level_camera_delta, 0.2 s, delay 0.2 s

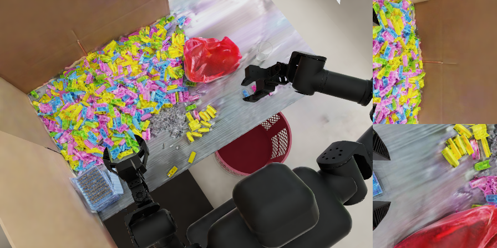R 231 1277 474, -48 88 -3, -5 0 100, 56. L -226 1094 240, -40 30 87, 91 -2 42, 94. Camera 1326, -1 97 26, 100 1 0

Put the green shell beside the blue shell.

R450488488499534489501
